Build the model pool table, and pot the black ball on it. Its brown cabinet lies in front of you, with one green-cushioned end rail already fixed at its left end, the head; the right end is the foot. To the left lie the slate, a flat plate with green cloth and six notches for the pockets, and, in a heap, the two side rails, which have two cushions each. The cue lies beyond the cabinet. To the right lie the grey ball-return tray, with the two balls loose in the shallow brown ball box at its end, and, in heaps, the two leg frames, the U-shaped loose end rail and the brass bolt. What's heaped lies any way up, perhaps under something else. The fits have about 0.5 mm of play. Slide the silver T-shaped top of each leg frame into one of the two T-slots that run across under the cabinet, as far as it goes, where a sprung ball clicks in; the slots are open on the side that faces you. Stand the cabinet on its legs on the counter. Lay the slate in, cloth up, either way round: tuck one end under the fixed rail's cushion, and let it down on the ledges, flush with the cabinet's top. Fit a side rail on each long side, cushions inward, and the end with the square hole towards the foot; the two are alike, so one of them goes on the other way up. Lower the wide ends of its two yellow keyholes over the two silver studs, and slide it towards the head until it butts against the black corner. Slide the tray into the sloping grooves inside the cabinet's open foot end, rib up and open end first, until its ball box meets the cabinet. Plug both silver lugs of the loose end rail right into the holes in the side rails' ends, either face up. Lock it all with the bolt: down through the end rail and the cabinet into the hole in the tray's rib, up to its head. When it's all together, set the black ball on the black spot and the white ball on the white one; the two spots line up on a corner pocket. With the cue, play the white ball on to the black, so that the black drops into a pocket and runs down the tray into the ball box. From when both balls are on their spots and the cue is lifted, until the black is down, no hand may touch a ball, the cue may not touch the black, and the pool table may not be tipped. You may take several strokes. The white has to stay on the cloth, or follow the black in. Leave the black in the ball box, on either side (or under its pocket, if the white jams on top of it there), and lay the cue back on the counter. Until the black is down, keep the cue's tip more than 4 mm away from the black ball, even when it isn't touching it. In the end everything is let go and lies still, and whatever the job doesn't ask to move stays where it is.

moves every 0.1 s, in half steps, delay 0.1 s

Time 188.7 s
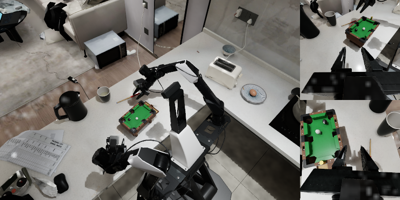C554 R478755441433563460449501586037 L461743361504542591600500495042

R492546564497504506500
R495552561499504504500
R498560555497502503500
R499562554497502503500
R501562555497504503500
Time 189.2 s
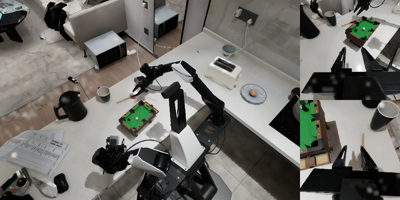C554 R477766455429558460451500587037 L461743361504542591600500495042

R501556552497504503500
R501550544497502503500
R499540534
R497528528500502503500
R498520524
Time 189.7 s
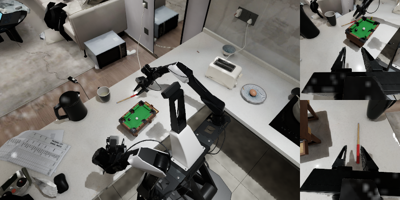C554 R477777464428556460452501588037 L461743361504542591600500495042

R498516521499500504500
R497514517
R498514516
R500512511500502503500
R500510511
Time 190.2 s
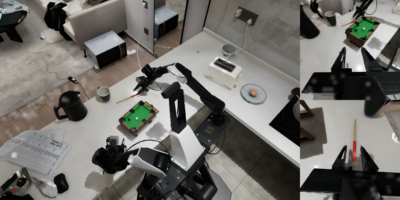C554 R476780468426554460452500588037 L461743361504542591600500495042

R500512511
R500508508
R500506506
hold
hold
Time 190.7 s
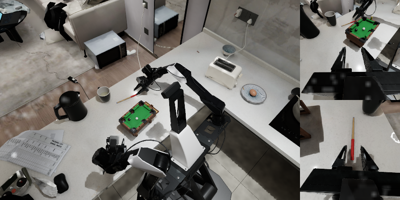C554 R477782470426554460453500588037 L461743361504542591600500495042

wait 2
R490508490
R482514484
R479520481
R485514484
R487512487
R487510493
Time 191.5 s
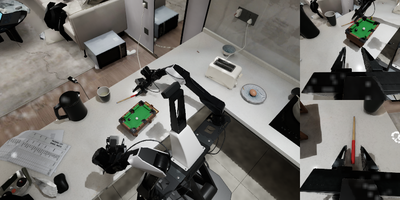C554 R474785468426554460453500588037 L461743361504542591600500495042

R487510493
R490510493
R489510494
R487510493
R486510491
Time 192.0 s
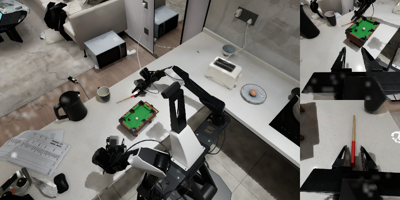C554 R472788467426554460453500588037 L461743361504542591600500495042

R490506493500500500463
R496502496500500500463
R499500499500500500476
R499498499500500500490
R499498499500500500490
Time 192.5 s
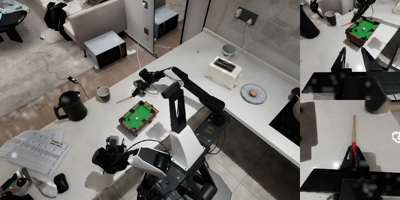C554 R471788466426554460453500588010 L461743361504542591600500495042

R499498499500500500490
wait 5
R503476506
R508452511
R516428493500504497490
R523416469499506493490
R536412448495508489490
R541412433492506486490
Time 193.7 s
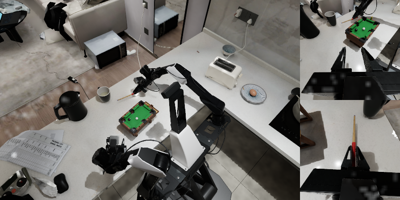C554 R475775462428558462457506590010 L461743361504542591600500495042

R548412431493506487490
R551412431493508490490
R553418429494508491490
R556424426494508491490
R555436433494508491490
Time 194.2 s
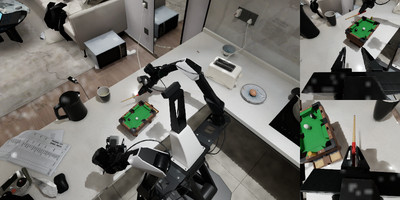C554 R487758446432564464467517593010 L461743361504542591600500495042

R550448440496506493490
R545460448497506494490
R548468446496506493490
R552474444496508493490
R550474446496508493490
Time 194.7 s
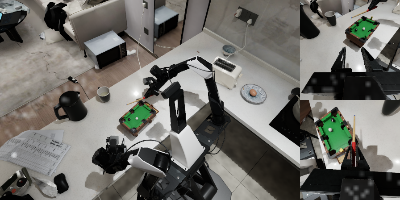C554 R498750433435568467476523594010 L461743361504542591600500495042

R552478447496508493490
R555482447496508493490
R555486447496506493490
R557486447496506493490
R559488449494508491490
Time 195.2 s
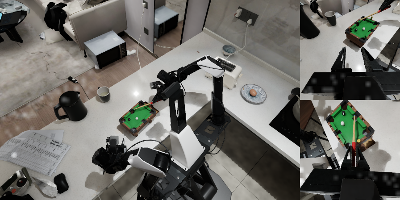C554 R511747421438572470486528595010 L461743361504542591600500495042

R560490450494508491490
R554490456496506493490
R547492460497504494490
R539494468497504494490
R530496474
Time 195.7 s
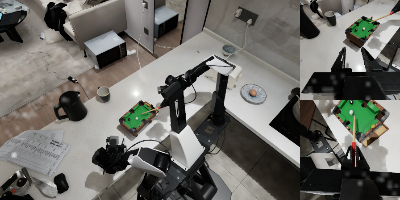C554 R522745411440575472495532595010 L461743361504542591600500495042

R510504485
R496512493
R487514498
R487516498
R489516497
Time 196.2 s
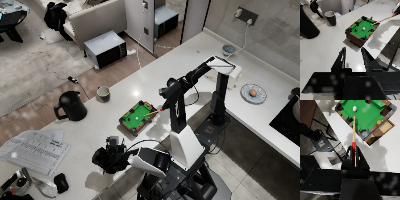C554 R522746408441575471495532594010 L461743361504542591600500495042

R489514500
R489514500
R492510500
R497506500
hold
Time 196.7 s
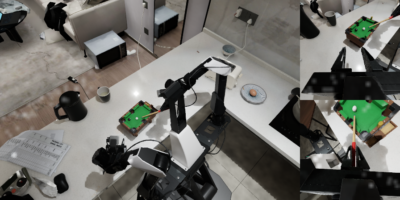C554 R520748408441576471495532594011 L461743361504542591600500495042

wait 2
R492502500
R487504501
R486504500
R490502498
R494500500
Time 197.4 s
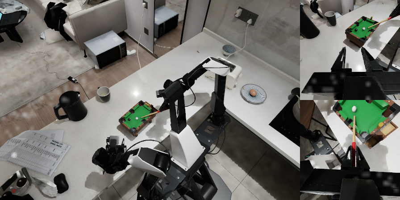C554 R519749408441576471495532594011 L461743361504542591600500495042

hold
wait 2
R527494507
R556488512
R548488512
R523492506
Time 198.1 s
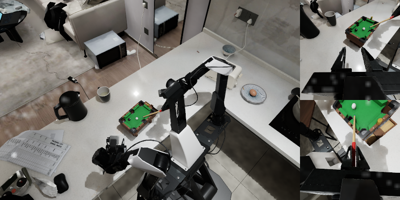C554 R525748410441575471495532594011 L461743361504542591600500495042

R477506494
R445512486
R431516483
R428514483
R428510483
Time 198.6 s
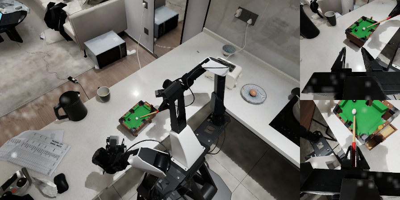C554 R514749407441575471495532594011 L461743361504542591600500495042

R437508486
R468508492
R492504497
R504478507
R504456513
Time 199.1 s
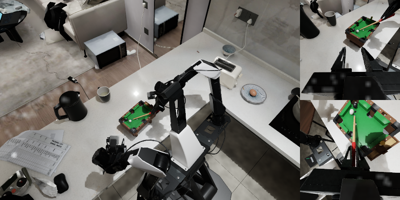C554 R507750406442576471495532595011 L461743361504542591600500495042

R505436517
R508430520
R507454513
R501478507
hold
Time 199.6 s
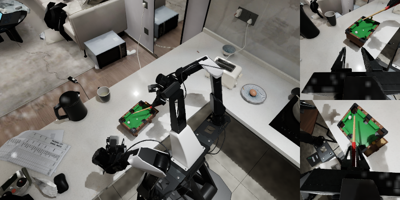C554 R507738409440575471495533594011 L461743361504542591600500495042

R503502500
R503504500
R503502500
R501502499
hold
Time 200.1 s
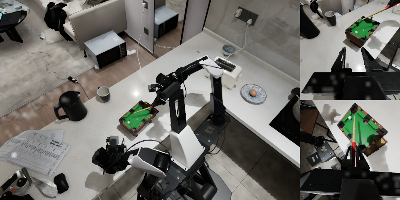C554 R508738409441575471495532594011 L461743361504542591600500495042

hold
hold
hold
hold
hold
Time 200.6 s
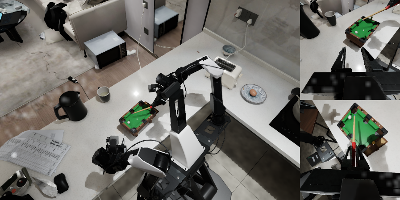C554 R508738409441575471495532594011 L461743361504542591600500495042

hold
hold
hold
hold
hold
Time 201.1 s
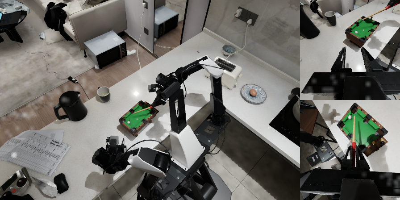C554 R508738409441575471495532594011 L461743361504542591600500495042

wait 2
R480514517501502504490
R460530533506504509490
R453540552508506509490
R458542555508504506490
R462534553507504507490
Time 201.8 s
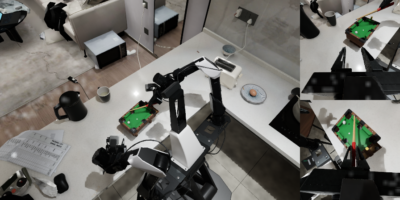C554 R500743417436573475495528596011 L461743361504542591600500495042

R464530557507506507490
R466532563508506509490
R468530562508506509490
R468528562508506509490
R466524563508506509490
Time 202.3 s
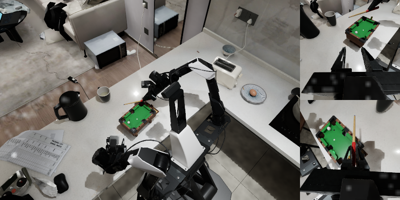C554 R491750430429569483496521598011 L461743361504542591600500495042

R466522563508506509490
R465524562508506511490
R462526564510506513490
R467530560510506510490
R468536559510506510490
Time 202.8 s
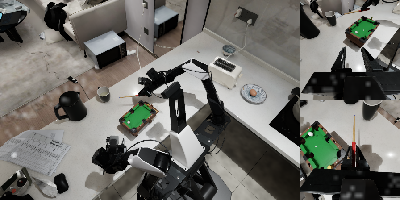C554 R483756445423563491499513599011 L461743361504542591600500495042

R465536559511504511490
R468536556510504510490
R472548549508504509490
R475556546508504509490
R480560542510502507490
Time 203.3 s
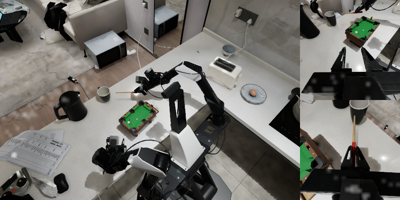C554 R475764457417555499501504600011 L461743361504542591600500495042

R492572530507500502490
R500574517504498501490
R507570510
R506548506501498499490
R507536502
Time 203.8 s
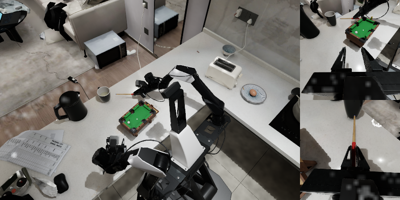C554 R475779461416555500500500600011 L461743361504542591600500495042

R506526500
R507528499500498500490
R507528499
R506522497
R504514499
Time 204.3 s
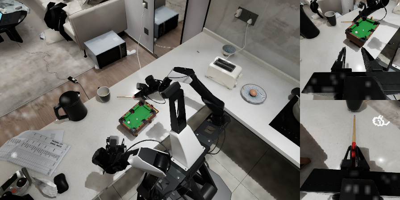C554 R476784461416554499499500600011 L461743361504542591600500495042

R503512500
R500514500
R501516501
R501516501
R501510501
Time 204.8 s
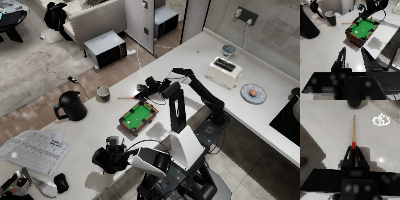C554 R476787461416554499499500600011 L461743361504542591600500495042

R501504501
hold
hold
R499500501501498501522
R499500501501498501522
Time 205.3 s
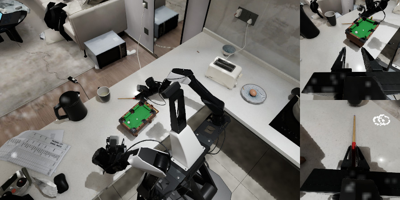C554 R476788461416554499499500600014 L461743361504542591600500495042

R500500503500500500518
hold
R497472497
R494444491
R513422499
